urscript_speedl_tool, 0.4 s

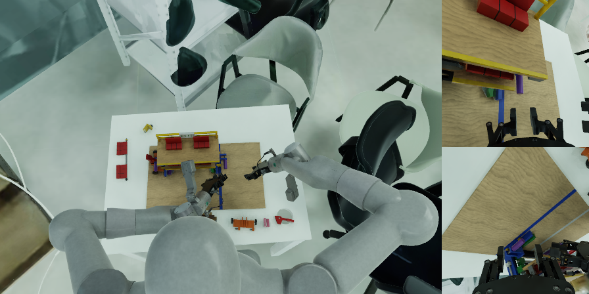R 111 1164 403, -48 87 11, -64 -27 -72, 44. L -18 1190 393, 35 58 73, 82 -56 6, 20. Camera 1278, 0 92 40, 100 1 0

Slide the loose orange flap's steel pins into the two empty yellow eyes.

speedl(in_tool([0.044, 0.060, 0.013, 0.11, 0.48, 0.52]), a=5) # right
rq_move(95) # right
speedl(in_tool([-0.001, 0.001, 0.001, 0.00, 0.00, 0.00]), a=5) # left
rq_move(183) # left
